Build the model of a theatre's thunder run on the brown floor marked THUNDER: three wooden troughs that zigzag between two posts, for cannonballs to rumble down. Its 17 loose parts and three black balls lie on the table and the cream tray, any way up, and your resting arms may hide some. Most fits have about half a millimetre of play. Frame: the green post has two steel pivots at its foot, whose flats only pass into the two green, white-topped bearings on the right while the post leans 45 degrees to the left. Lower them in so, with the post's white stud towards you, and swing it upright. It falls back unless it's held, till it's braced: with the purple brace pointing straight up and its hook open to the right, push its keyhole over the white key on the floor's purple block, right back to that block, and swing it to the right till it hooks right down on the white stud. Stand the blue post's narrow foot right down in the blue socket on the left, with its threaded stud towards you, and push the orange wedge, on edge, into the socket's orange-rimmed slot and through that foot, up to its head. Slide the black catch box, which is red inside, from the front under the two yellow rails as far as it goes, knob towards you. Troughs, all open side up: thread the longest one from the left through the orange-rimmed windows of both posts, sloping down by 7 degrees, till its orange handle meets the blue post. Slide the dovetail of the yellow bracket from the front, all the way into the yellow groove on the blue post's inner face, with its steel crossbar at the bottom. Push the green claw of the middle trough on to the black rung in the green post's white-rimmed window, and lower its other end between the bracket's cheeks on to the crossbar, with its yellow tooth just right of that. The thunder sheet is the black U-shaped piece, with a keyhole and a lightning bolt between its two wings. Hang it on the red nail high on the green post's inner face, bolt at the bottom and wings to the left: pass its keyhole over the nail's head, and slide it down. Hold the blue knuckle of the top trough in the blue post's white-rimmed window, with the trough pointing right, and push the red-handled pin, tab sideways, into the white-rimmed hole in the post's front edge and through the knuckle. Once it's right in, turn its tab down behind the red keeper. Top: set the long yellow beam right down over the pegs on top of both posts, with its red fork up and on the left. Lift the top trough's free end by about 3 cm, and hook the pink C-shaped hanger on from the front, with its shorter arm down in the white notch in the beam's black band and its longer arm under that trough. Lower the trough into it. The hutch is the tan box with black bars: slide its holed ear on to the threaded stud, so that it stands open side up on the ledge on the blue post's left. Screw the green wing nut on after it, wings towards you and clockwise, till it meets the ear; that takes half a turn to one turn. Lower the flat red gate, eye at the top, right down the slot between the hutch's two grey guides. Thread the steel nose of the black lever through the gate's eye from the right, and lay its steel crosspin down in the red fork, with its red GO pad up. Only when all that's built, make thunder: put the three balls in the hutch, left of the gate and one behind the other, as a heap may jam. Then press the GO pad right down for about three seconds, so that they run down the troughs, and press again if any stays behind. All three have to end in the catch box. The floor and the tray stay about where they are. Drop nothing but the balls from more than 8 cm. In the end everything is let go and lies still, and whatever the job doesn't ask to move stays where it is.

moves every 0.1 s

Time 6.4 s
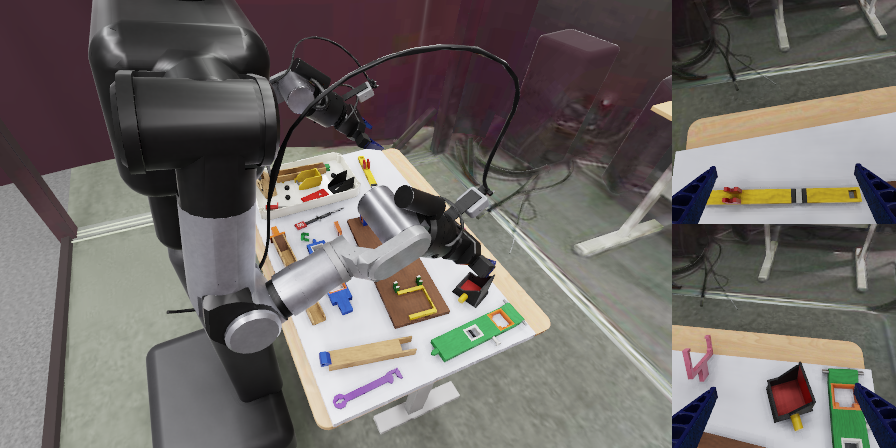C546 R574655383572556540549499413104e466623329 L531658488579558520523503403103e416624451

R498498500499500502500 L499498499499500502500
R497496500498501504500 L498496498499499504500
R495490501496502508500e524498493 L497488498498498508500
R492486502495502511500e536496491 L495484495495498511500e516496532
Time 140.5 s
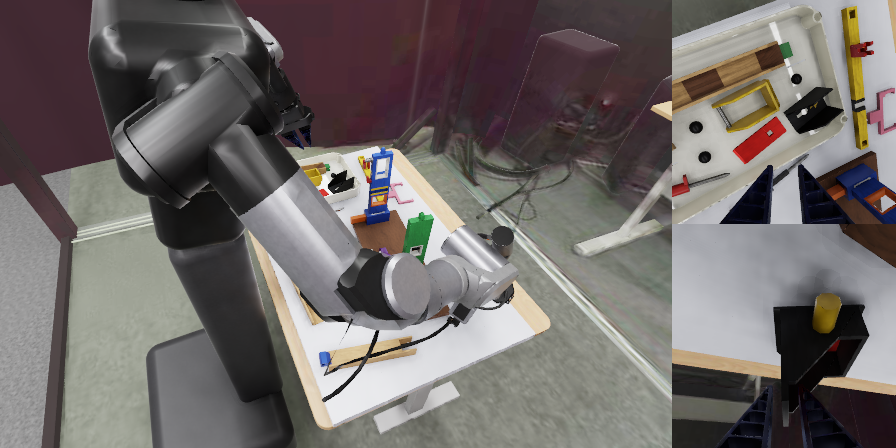C546 R589693383535587535430500571021e511604322 L480663484534592517594465502021e410565510

hold
hold
hold
R501500501500500499479
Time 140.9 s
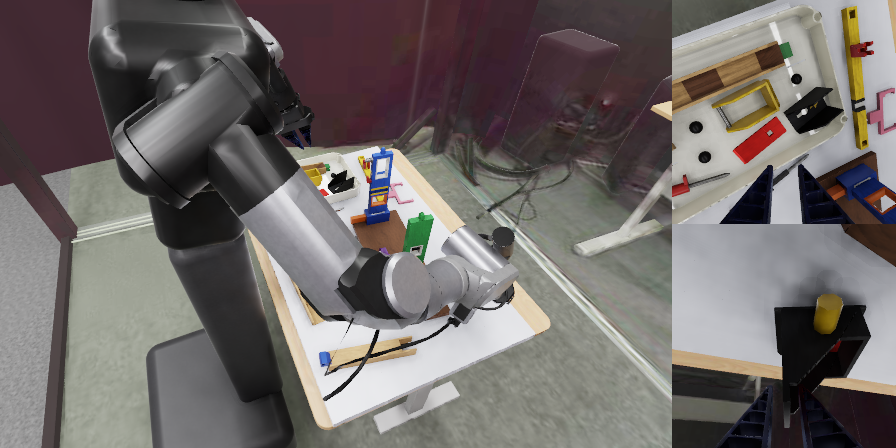C546 R589693383535587535430500571015e512604322 L480663484534592517594465502021e410565510

R500500501500500499479
R499501501500500500490
R498501500
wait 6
R500497500
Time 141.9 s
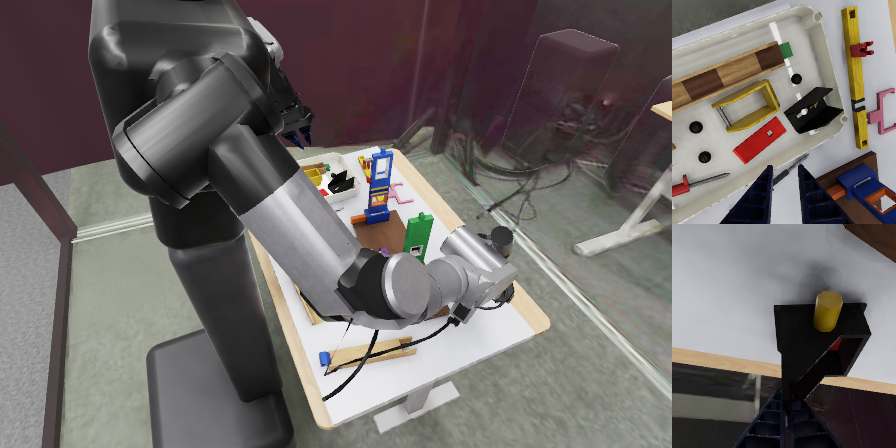C546 R589692383535587535430500571004e511604322 L480663484534592517594465502021e410565510

R500494500
R501486500
R500479500
R494477495501502499497
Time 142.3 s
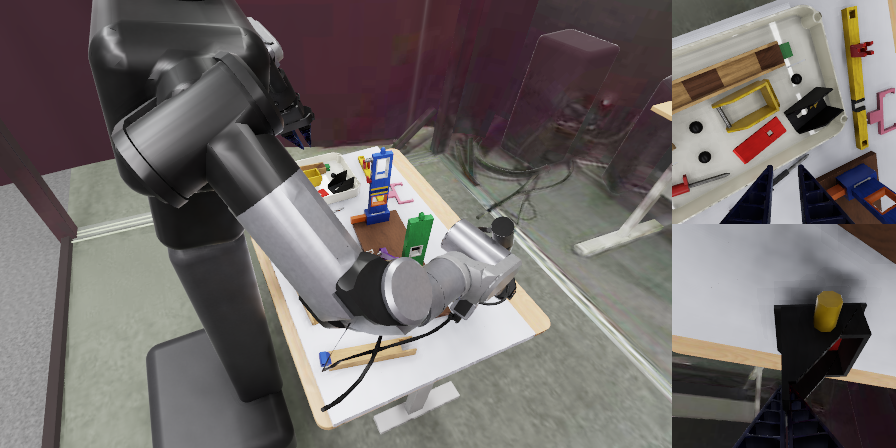C546 R588687382535587534430500572004e510603318 L480663484534592517594465502021e410565510

R486480491501504500497
R475489487500506500497
R472493486500506499497
R471497487500505500497
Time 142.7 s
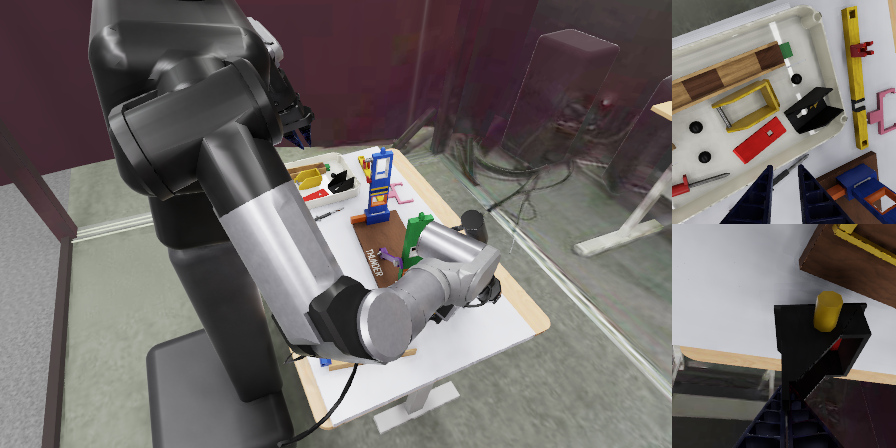C546 R578684376538588530437500577004e502604308 L480663484534592517594465502021e410565510

R472497488500506500497e470511486
R469497490501507500497e465513489
R467498490501508501497
R468498491501508500497
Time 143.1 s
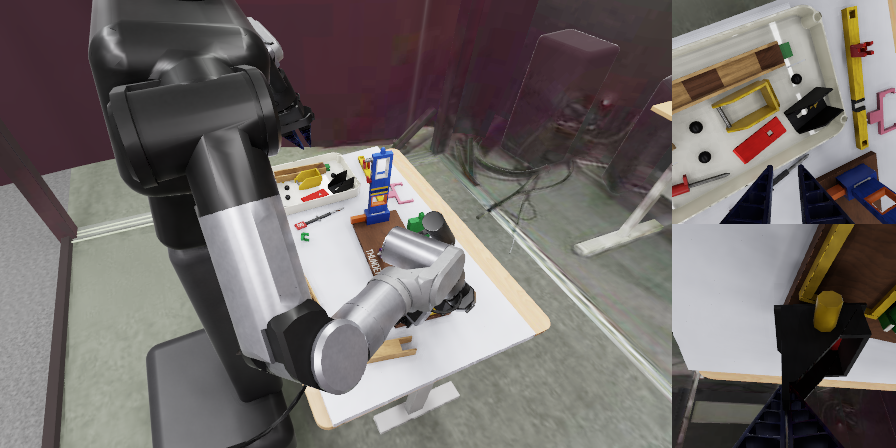C546 R565683371540588526445500584004e489608303 L480663484534592517594465502021e410565510

R466499493501508499497
R465500493501508500497
R466501495501509500497
R466502496501510499497e453512509
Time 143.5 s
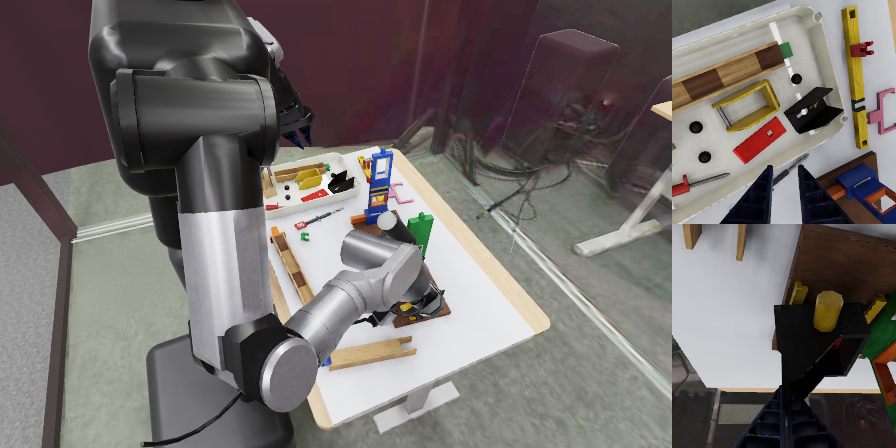C546 R551684368544587521456501590004e474611302 L480663484534592517594465502021e410565510

R466504497501509500497e453511512
R480502497501506500497
R486503497500505500497
R486504498500506499497
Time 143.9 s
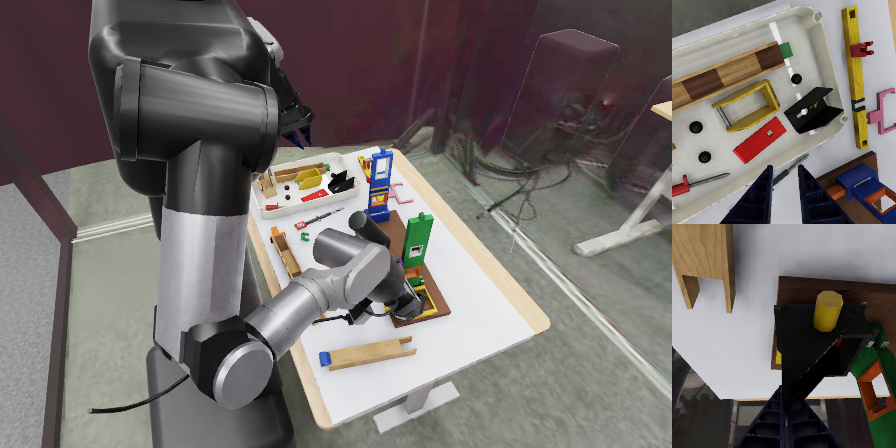C546 R542686367546587517465501594004e461613306 L480663484534592517594465502021e410565510

R483505499501506500497
R486504500501504500497
R490503500501503500497
R490503500501503500497
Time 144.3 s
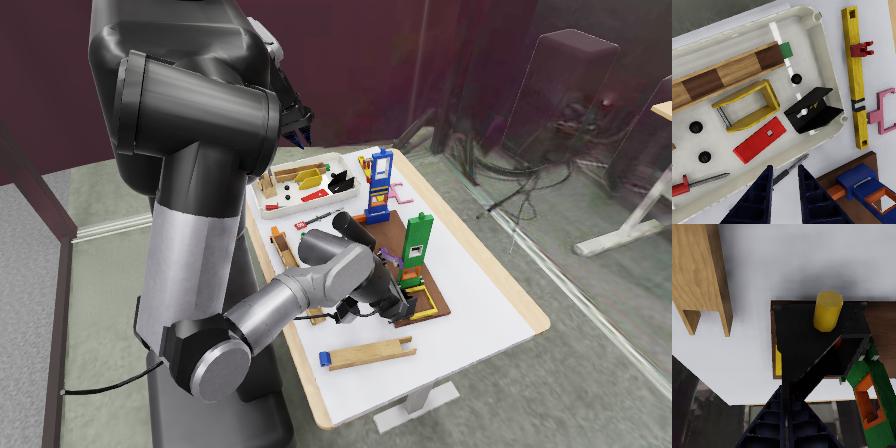C546 R538687366548587515471500596004e455614308 L480663484534592517594465502021e410565510

R493503500e489501506
R493504500
R492505499500502501497
R491506498500503501497
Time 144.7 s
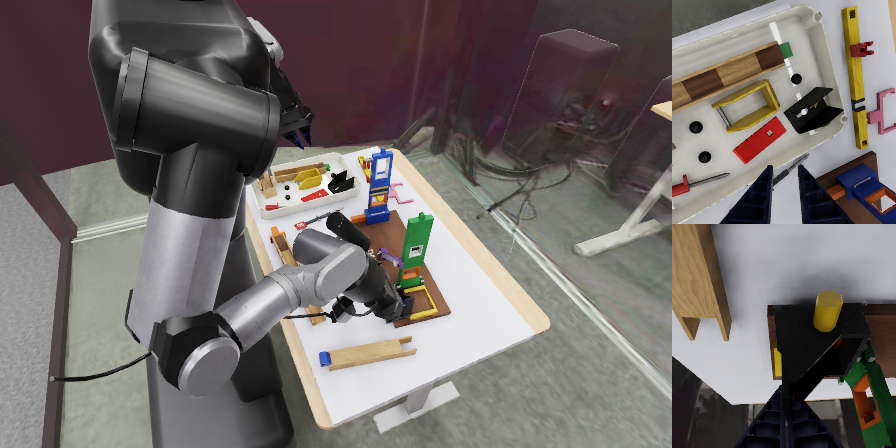C546 R536687367549586514473500596004e451614310 L480663484534592517594465502021e410565510

R490507498500503501497
R490507498
R491507498
R492507498
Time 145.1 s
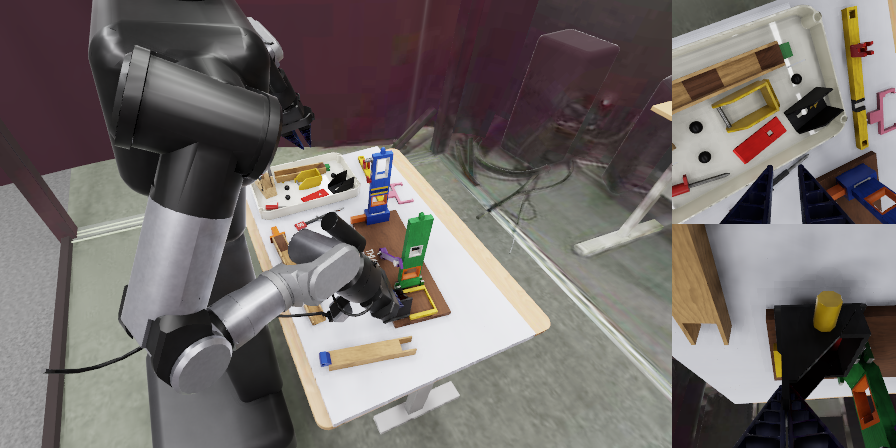C546 R535687367550585514474500597004e449614311 L480663484534592517594465502021e410565510

R493507498
R494506498
R494506498
R494506498
R494506498
R494506498
R493507498499501504497
R493507498498501505497
R498502500
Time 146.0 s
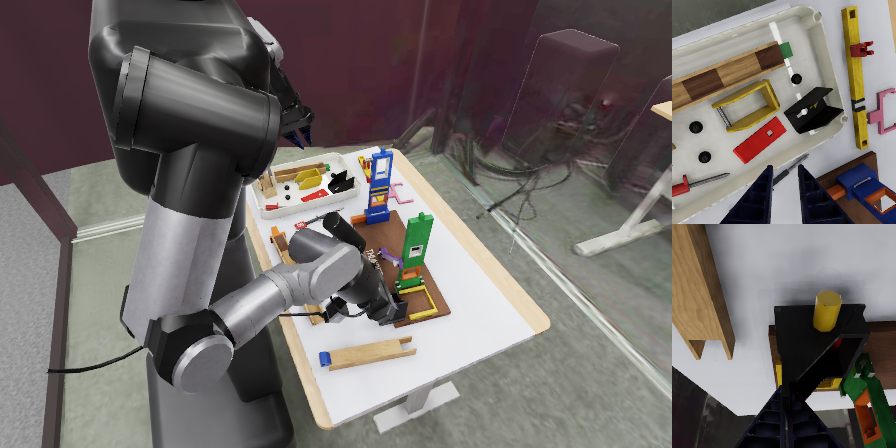C546 R533689366546588512476500597004e449614311 L480663484534592517594465502021e410565510

R501500502
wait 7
R501499500500500500505
R503499501500500501500
R504499501
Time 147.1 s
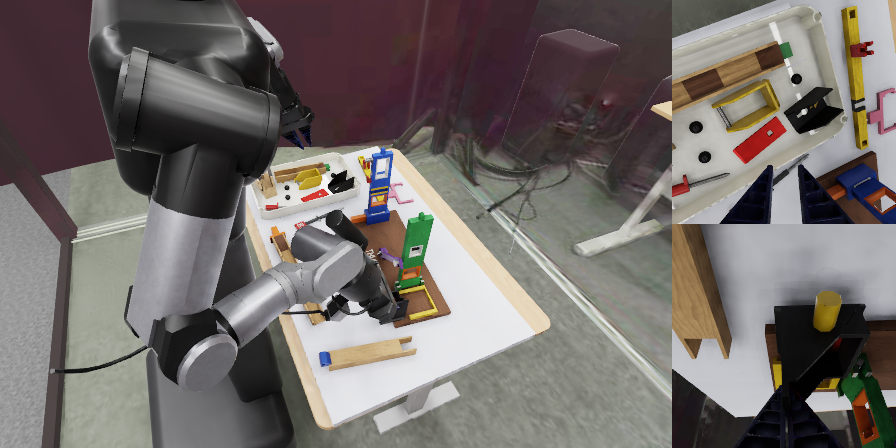C546 R533689367545588512475500597004e450615312 L480663484534592517594465502021e410565510

R505499500
R503499498
R502499499
R502499499
R502499499
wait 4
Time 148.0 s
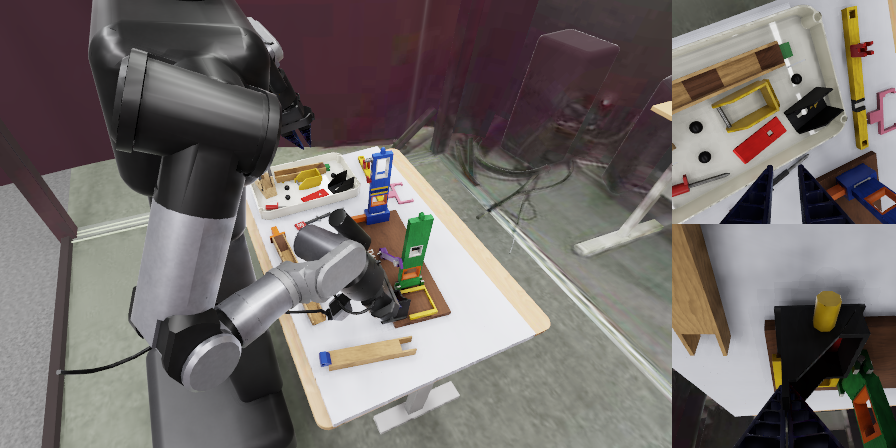C546 R534689367545588512475500597004e451615312 L480663484534592517594465502021e410565510

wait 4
R501500500
R502500499
R504500500
R505500501
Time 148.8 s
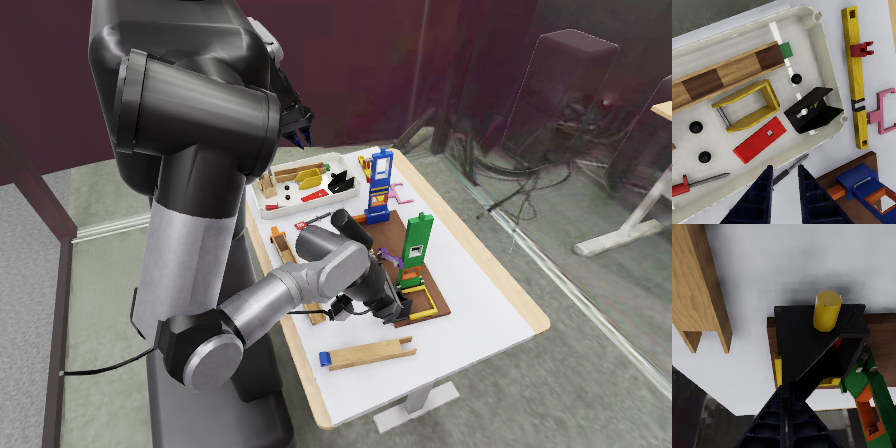C546 R535689367545588512475500597004e452615312 L480663484534592517594465502021e410565510

R505500501
R506500501
R508499501
R508499501
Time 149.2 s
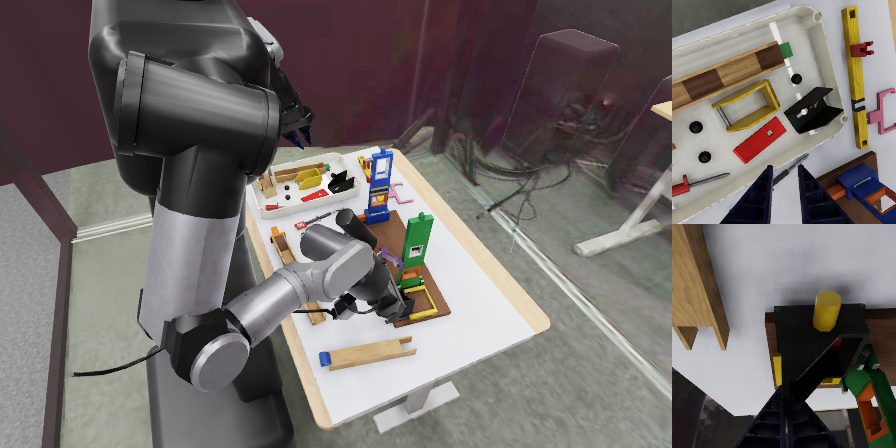C546 R537689367545588512475500597004e454616312 L480663484534592517594465502021e410565510

R507499501
R507499501
R508499501e510501498
R507500501e509501498
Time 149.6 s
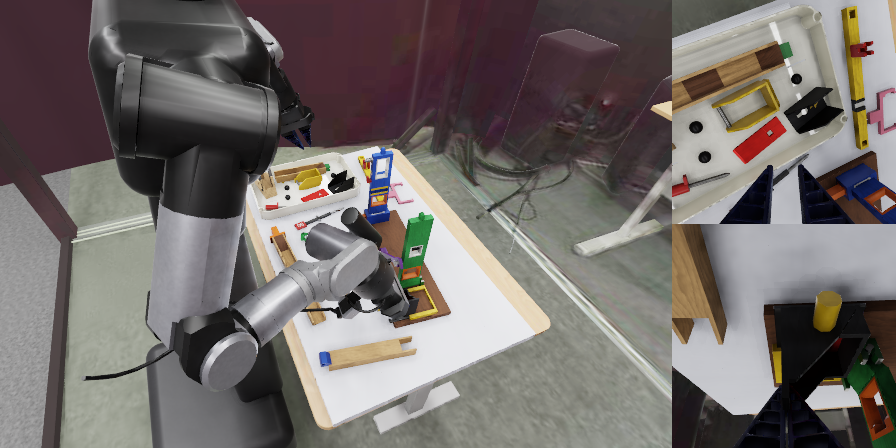C546 R539689368545588512475500597004e457616312 L480663484534592517594465502021e410565510

R507499501
R508499501
R507500501
R507500501
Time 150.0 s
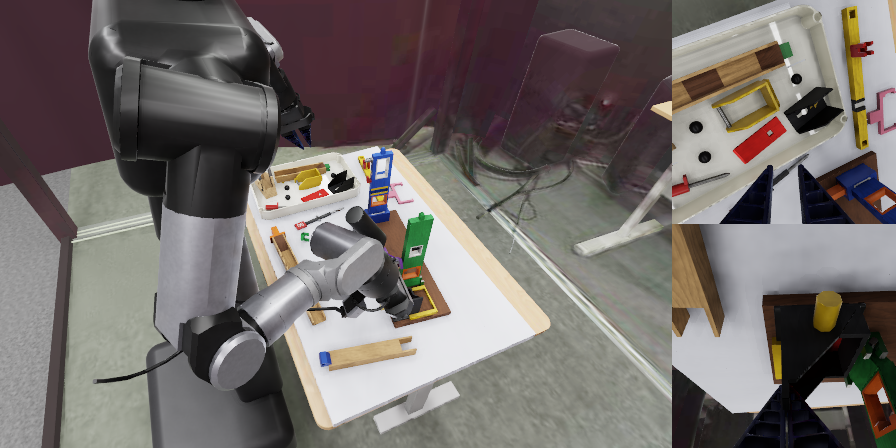C546 R542689368545588512475500597004e459617313 L480663484534592517594465502021e410565510

R507500501
R507499501
R507499501
R508499501
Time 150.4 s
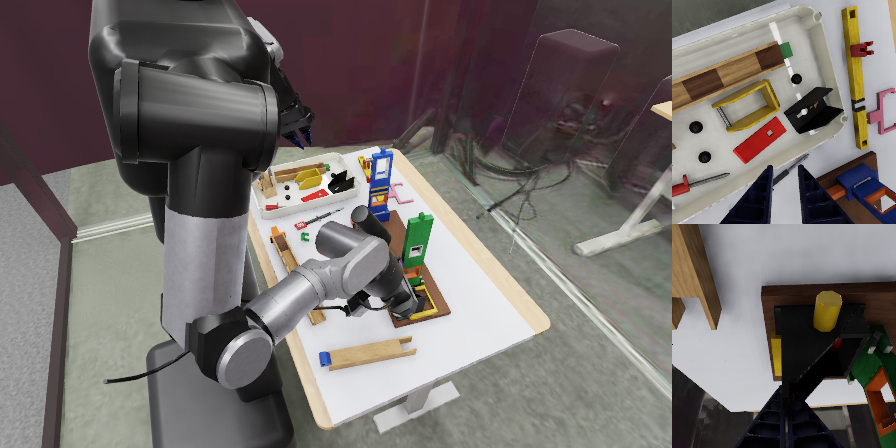C546 R544689369545588512475500597004e461617313 L480663484534592517594465502021e410565510

R507500501
R507500501
R507499501
R507499501
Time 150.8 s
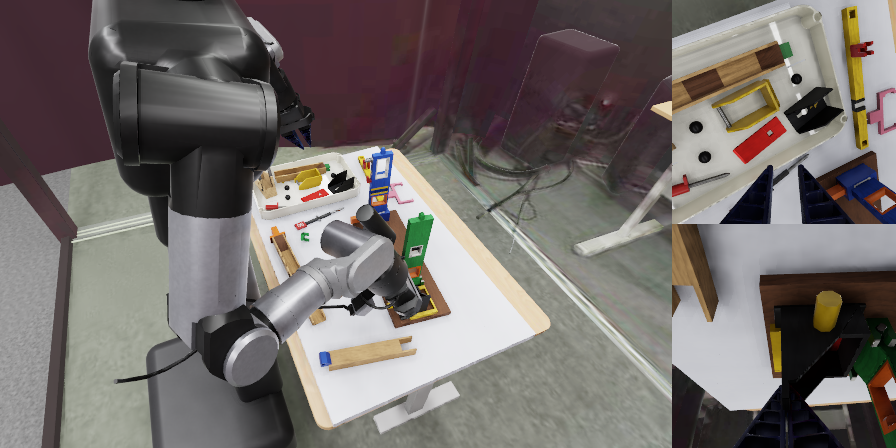C546 R546689369545588512475500597004e463618314 L480663484534592517594465502021e410565510

R507500501
R508500501
R507499501
R507500501
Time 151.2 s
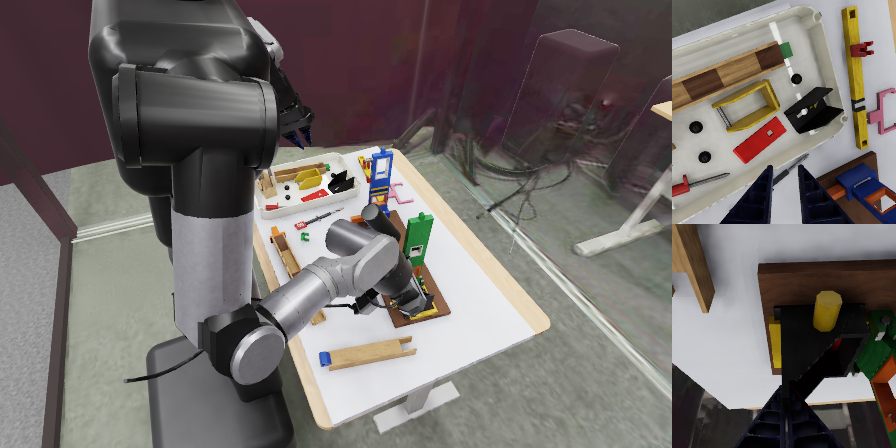C546 R548689370545588512475500597004e465618315 L480663484534592517594465502021e410565510

R508500501
R506500500
R505500500
R505500500
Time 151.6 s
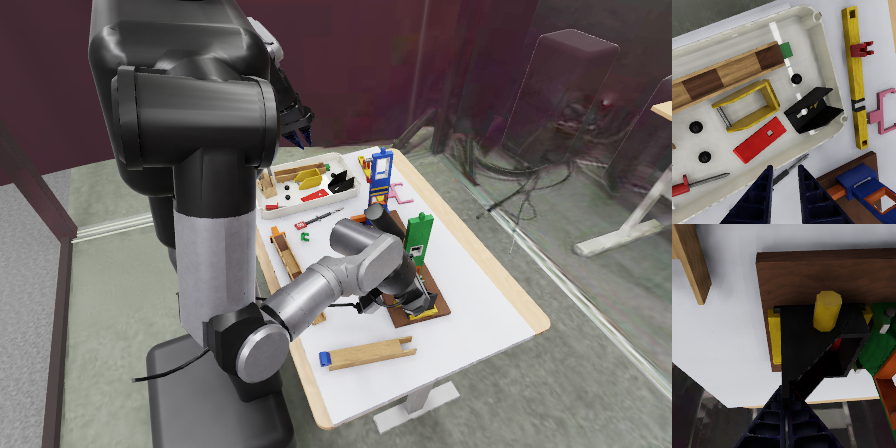C546 R550689371545588512475500597004e467619315 L480663484534592517594465502021e410565510

R505500500
R504500500
R503499500
hold
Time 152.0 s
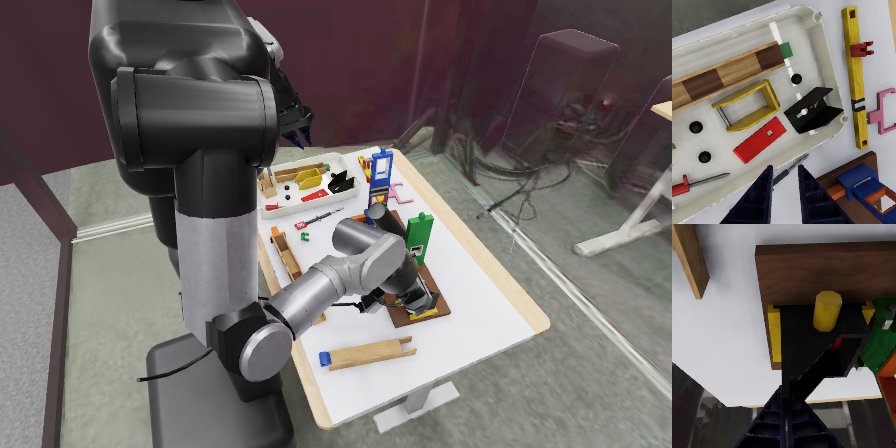C546 R551689371545588512475500597004e467619316 L480663484534592517594465502021e410565510

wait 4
R501500499500500500514
R501500499500500500508
hold
R498501501
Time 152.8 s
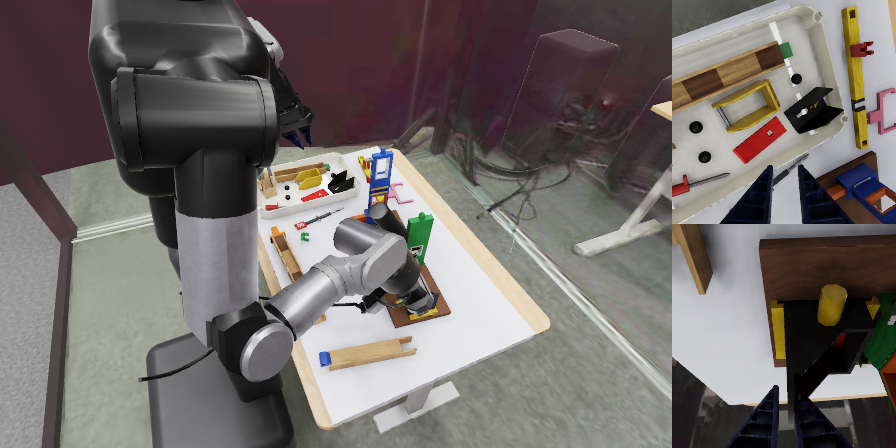C546 R552689370546588512476500597012e468619316 L480663484534592517594465502021e410565510

R498501501
R498501501
R498501501
R498501501
R498501501
R498501501
R498501501
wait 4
R498497500 L497503495499499501510
R497494499 L495506490497498502510
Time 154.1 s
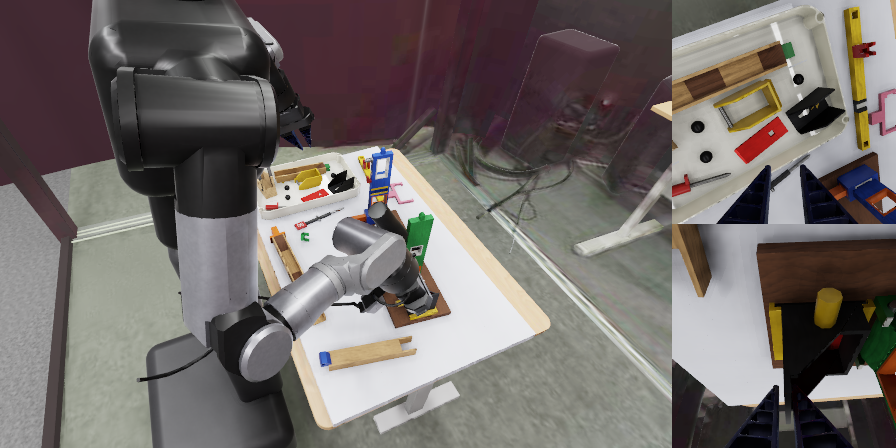C546 R551688371545588512475500597012e467619315 L479664484533593516594466503026e410566510

R495488498 L491512478494497503507
R493484496 L488516472493495504500
R494486497 L488515475494495503500
R496485493499498499500 L488515475494496503500
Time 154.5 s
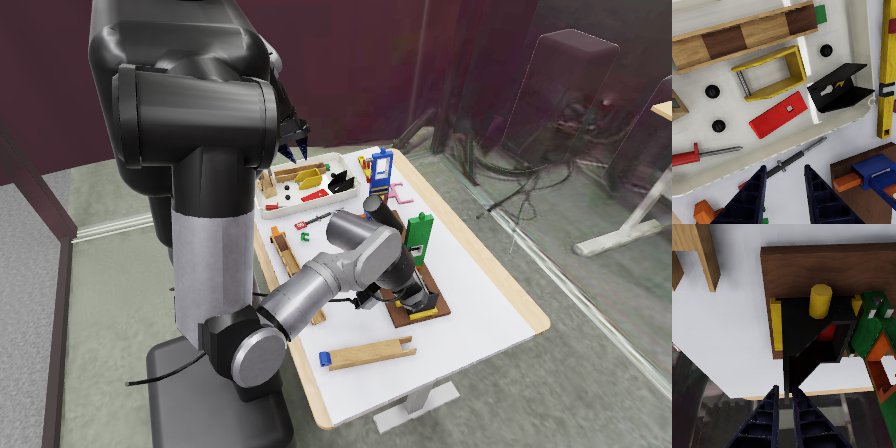C546 R548683370545588512474500597012e465617313 L475669474529595510595470511030e409573509

R496482489498497499500 L486517471493495504500
R496479486498497499500 L486518469492494505500
R498487492 L491511482495496503500
R500488490498496499500 L491512482495496503500
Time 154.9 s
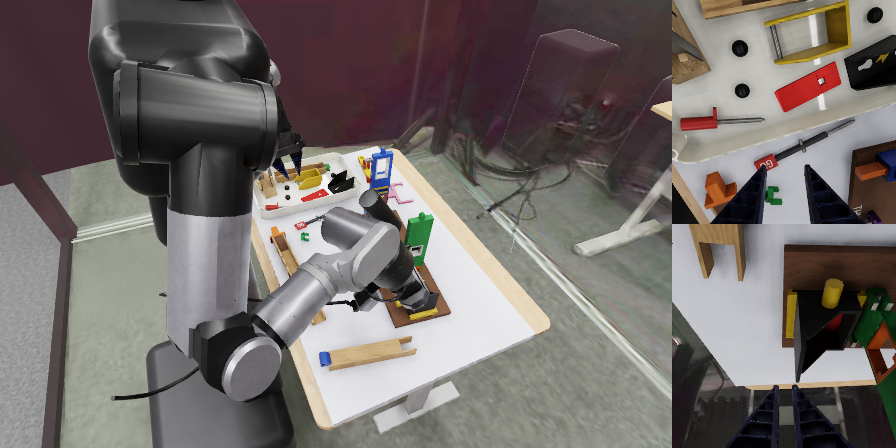C546 R546677366545588512470502595012e465615308 L470675464523597503595477520030e409581506

R499486486496492499500 L488516476494495504500
R500483481495491498500e499488481 L485518470493494505500
R500489489497495499500e497494491 L490511482496496503500
R500492491497495499500 L490512482496496504500
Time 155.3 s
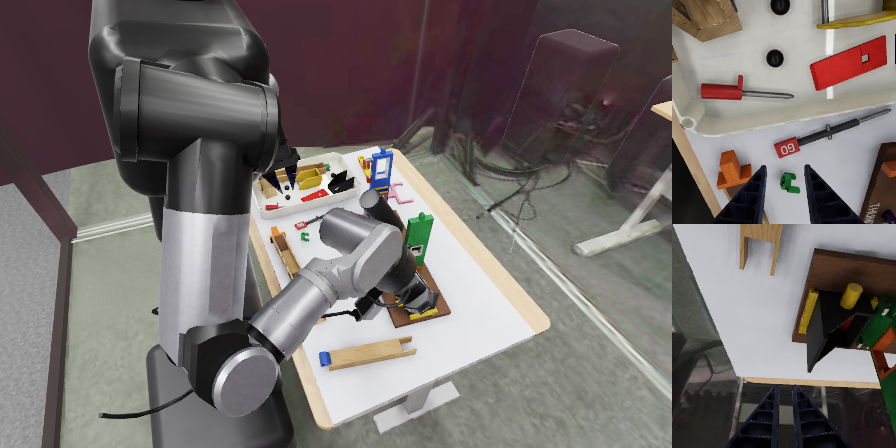C546 R545672361545589512460508591012e465611302 L466680455518598497595483528030e408588502

R499491490496490499500 L488516476494495505500
R500489487494489498500 L485518469492494506500
R501493492496494498500 L491511482496496503500
R500494493496493499500 L491511481496496503500
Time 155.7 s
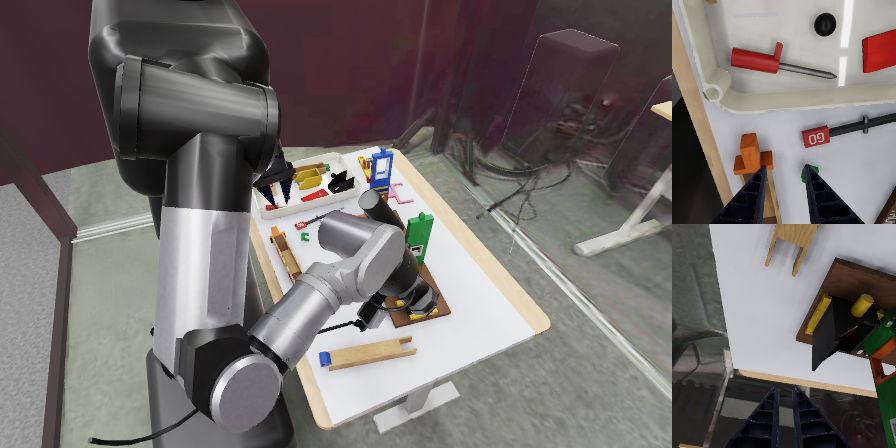C546 R545669357544589512449514585012e467606296 L461686446513599491593491535030e407594498

R499493491495488499500 L487516475495495505500
R501492491495489498500 L487515475494496505500
R500493491494488498500e502488488 L491511483496497504500
R498492490493485497500e503485486 L493509486497497503500
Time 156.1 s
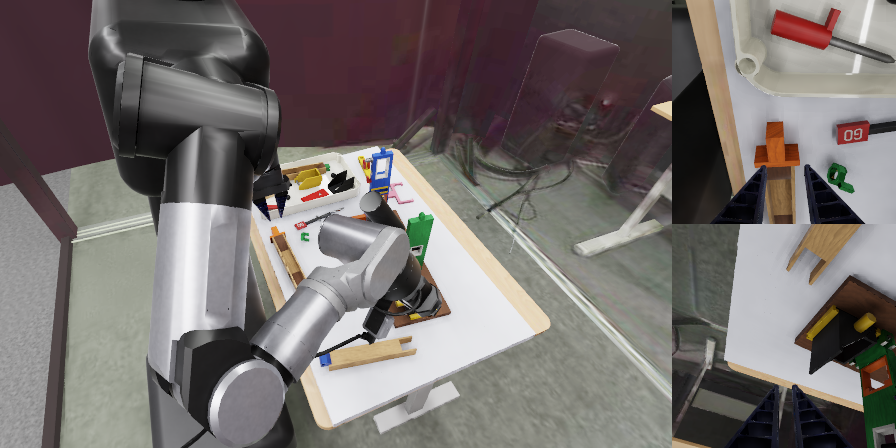C546 R544667354544589513434522572012e469601290 L457691438508599485591499540030e407598495

R499491489492484497500 L495505491498498502500
R498492490491483498500 L498502497
R500492491492483497500 Le497503496
R499493491492483497500
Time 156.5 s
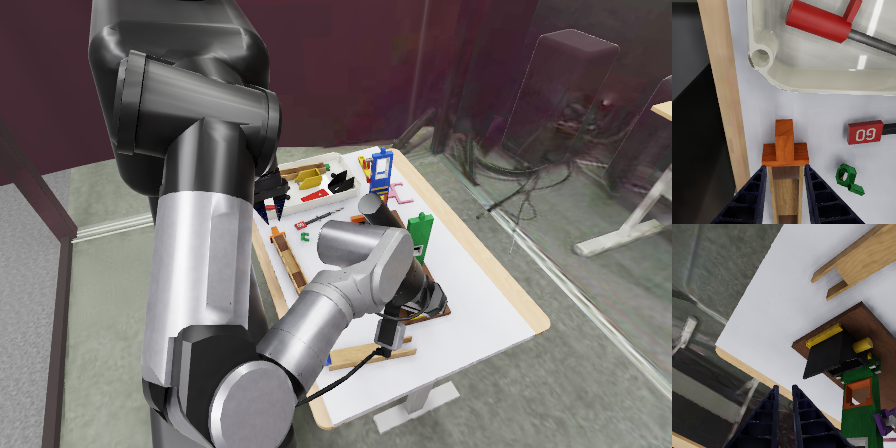C546 R543664350544589513420532550012e473592283 L456692437507599484591500541030e406600493

R498494491492484498500
R498494493492483497500e506483491
R499495493492483497500e505484492
R498495493492484498500
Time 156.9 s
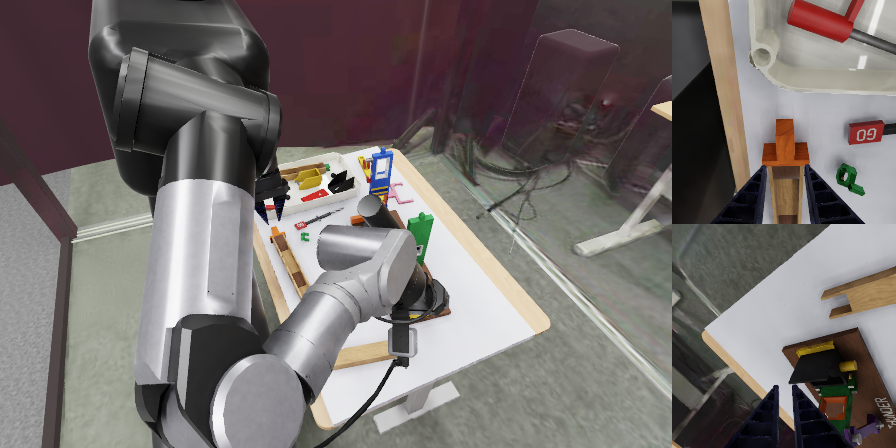C546 R541662347543589513411539525012e476583279 L456692437507599484591500542030e406600493

R499495493492483497500
R499495495492483497500
R498496494492483498500
R497496496492483498500
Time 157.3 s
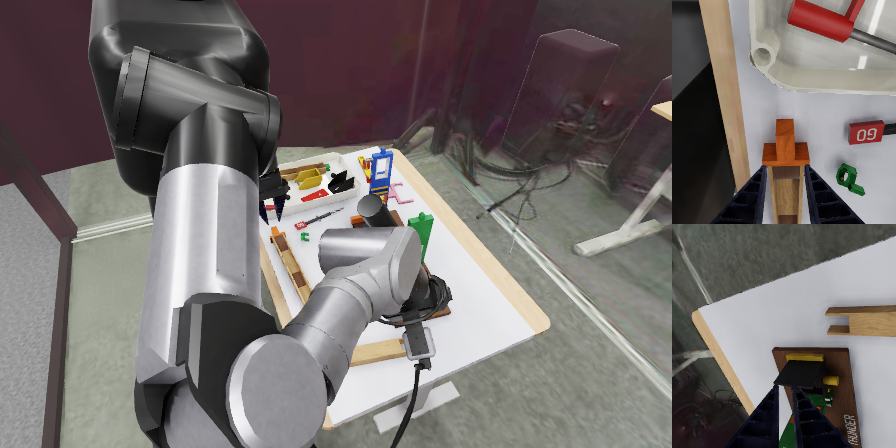C546 R541660344543589513410543497012e480574277 L456692437507599484591500542030e406600493

R497497495492483498500e506484497
R497498496493483498500e506485497
R499497495493483497500
R499497495492483497500
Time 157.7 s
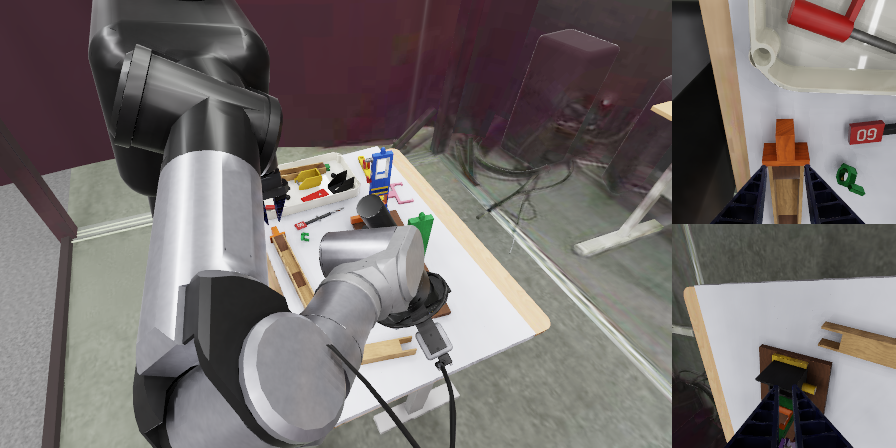C546 R540659343542590514416545470012e484567276 L456692437507599484591500542030e406600493

R497498496492483498500
R497498498492483498500
R498498498492483497500
R498498498493483497500
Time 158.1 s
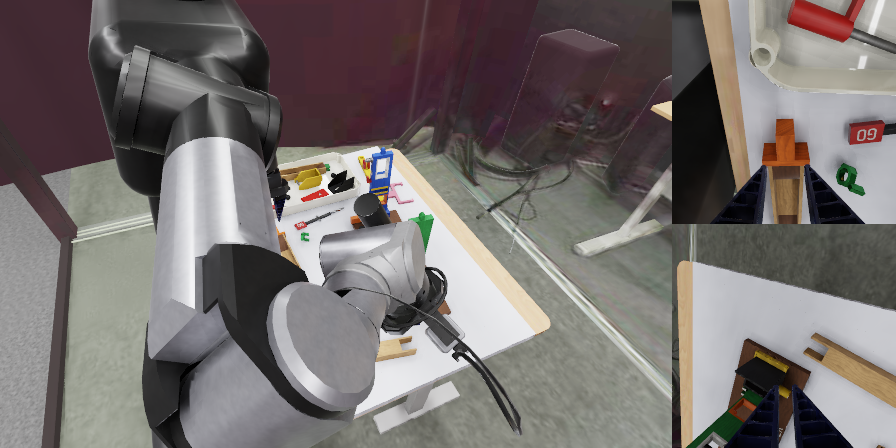C546 R538659341541590514428542445012e488561276 L456692437507599484591500542030e406600493

R498498498493482497500
R498498498492482497500
R498498499492483497500e506493502
R499498500493483497500
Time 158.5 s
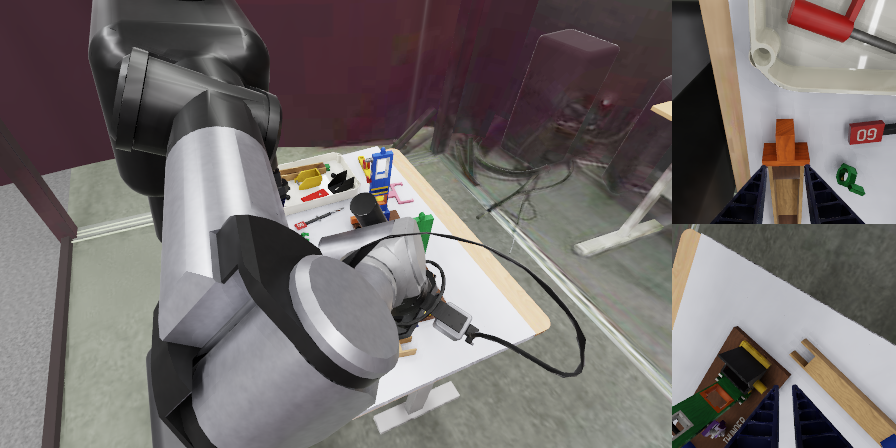C546 R537659340541590514446537424012e491556277 L456692437507599484591500542030e406600493

R499499500493483498500
R499499500493483497500
R499499500493483497500
R498500501493483497500
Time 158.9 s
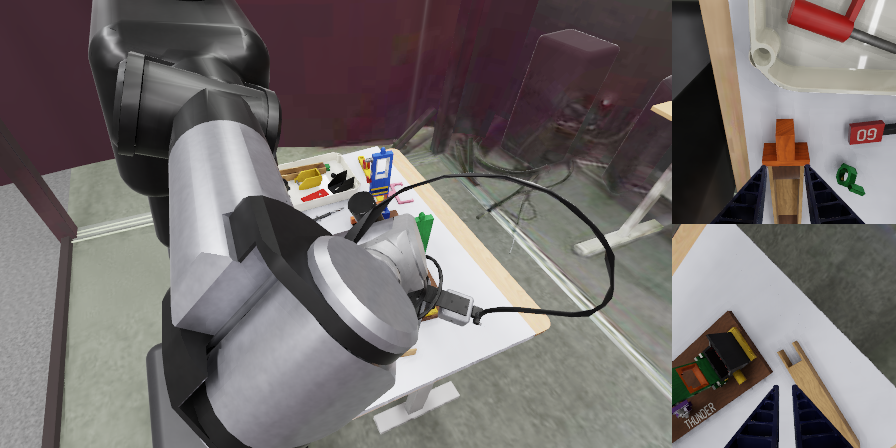C546 R536659340541590515469529410012e494553278 L456692437507599484591500542030e406600493

R498500502493483497500
R498500502492482497500
R499500502492482497500
R499501503493483497500
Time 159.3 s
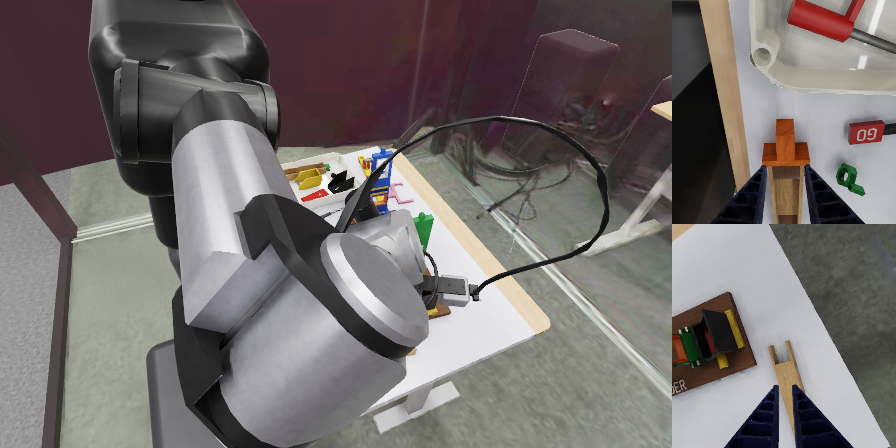C546 R535659340540590515495519402012e495554278 L456692437507599484591500542030e406600493

R498502505493483497500
R498502506493483497500
R499502509493483497500
R499504511493483497500
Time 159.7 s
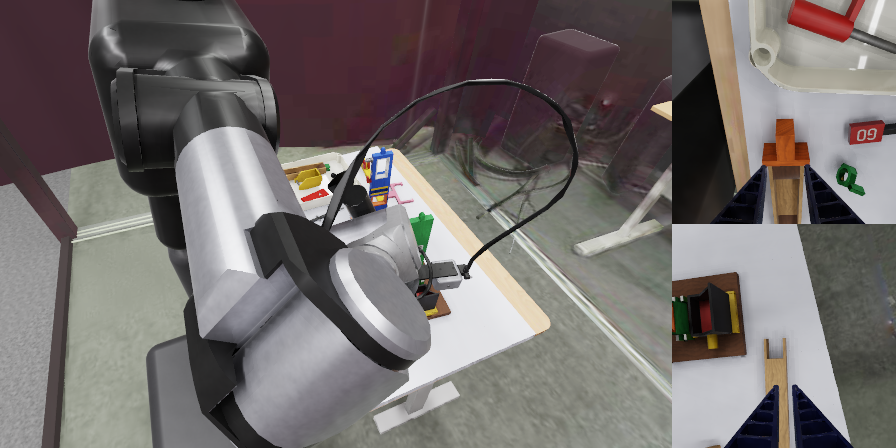C546 R534660342540591515520507402012e496559279 L456692437507599484591500542030e406600493

R499504513495487498500
R500504512497491499500
R501503510498494499500
R501503507498496499500e499515502
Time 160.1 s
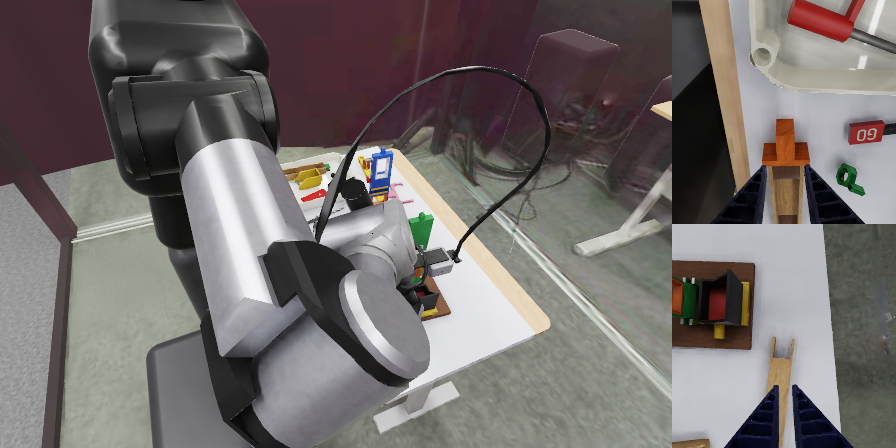C546 R533662347539591516533503406012e497565280 L456692437507599484591500542030e406600493

R502502505499497499500
R503502505499498499500
R502502505499498499500
R502502507499497499500
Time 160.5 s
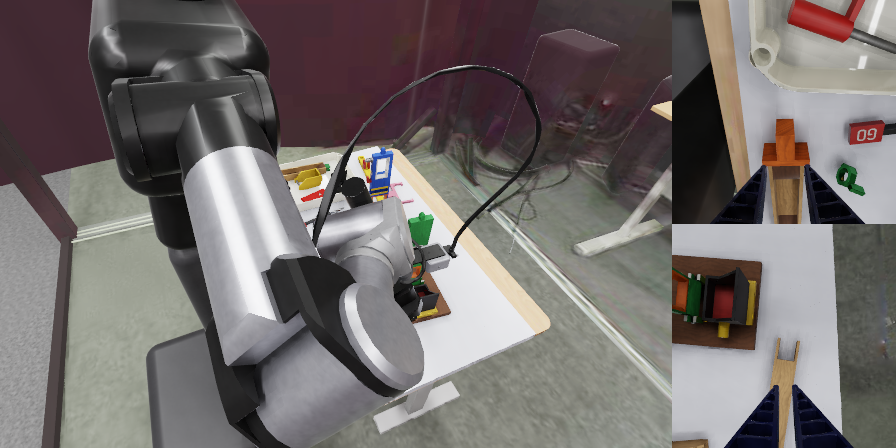C546 R533663349538591516536501407012e497569281 L456692437507599484591500542030e406600493

R502502505
R502500502
hold
R502499500
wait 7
L501508498
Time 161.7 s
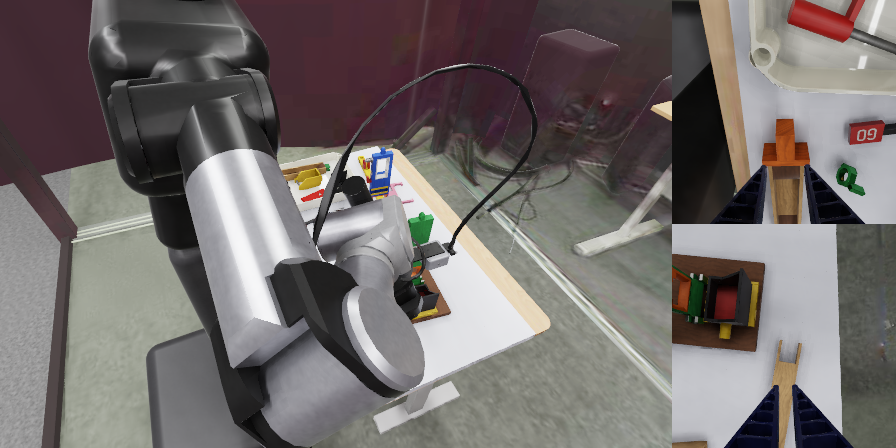C546 R534664350539591516538500407012e498571282 L457692437507599484591500542030e406600493

L501514497
L501514497
L501511499
L502509499
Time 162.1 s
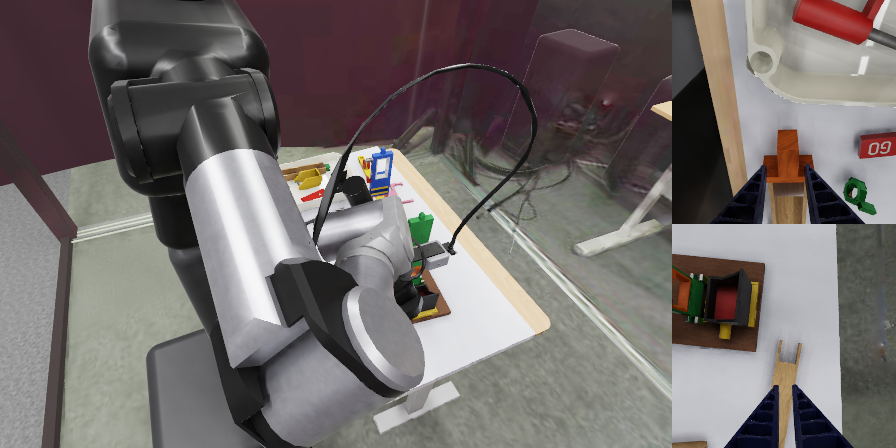C546 R534664350539591516538500407012e498571282 L456697436506599484591501542030e406603490

L502508499
L502507499
L502507499
L502507499
